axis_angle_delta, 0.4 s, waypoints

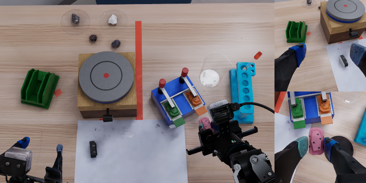R 246 -163 114, 63 21 -75, 31 -95 -1, 24. L 190 210 190, 90 -22 -38, -23 -97 1, 67. Camera 29 10 901, 36 0 -93, -1 -100 0

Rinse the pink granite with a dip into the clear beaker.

right position: -0.9 4.5 -8.0; rotation: 0.06 -0.30 0.95 9.7; gripper: 0.0
left position: 0.1 0.0 0.0; rotation: 0.46 0.30 0.84 0.2
